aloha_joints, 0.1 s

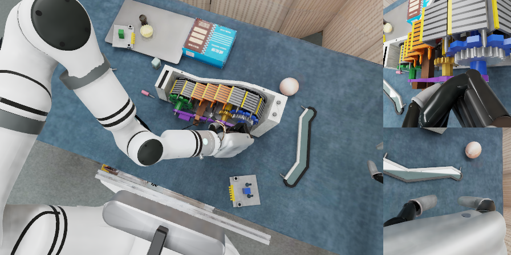R joints -27 -81 64 -93 44 -36 201, 349 -408 218, 43 40 -81, 88 -1 47, 31, tips 3 97 124, -7 125 146, -14 81 85, -30 80 74, -46 82 66. L joints -97 -86 -7 -117 8 47 131, 317 -37 135, 52 37 -77, -3 -89 -45, 16, tips 7 99 117, 27 114 142, 22 86 74, 40 82 70, 57 84 62. Camera 138 -5 751, 24 8 -97, 33 -94 1
[-1.686, -1.498, -0.129, -2.046, 0.131, 0.815, 2.290, 0.17, 0.007, 0.099, 0.117, 0.027, 0.114, 0.142, 0.022, 0.086, 0.074, 0.040, 0.082, 0.070, 0.057, 0.084, 0.062, -0.468, -1.416, 1.125, -1.628, 0.771, -0.636, 3.503, 0.32, 0.003, 0.097, 0.124, -0.007, 0.125, 0.146, -0.014, 0.081, 0.085, -0.030, 0.080, 0.074, -0.046, 0.082, 0.066]

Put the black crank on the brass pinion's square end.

[-1.547, -1.506, -0.136, -2.054, 0.303, 0.816, 2.266, 0.00, 0.007, 0.099, 0.118, 0.027, 0.114, 0.142, 0.022, 0.086, 0.074, 0.040, 0.082, 0.070, 0.057, 0.084, 0.062, -0.468, -1.416, 1.125, -1.628, 0.771, -0.636, 3.503, 0.34, 0.003, 0.097, 0.123, -0.008, 0.125, 0.146, -0.014, 0.081, 0.085, -0.030, 0.080, 0.074, -0.046, 0.082, 0.067]
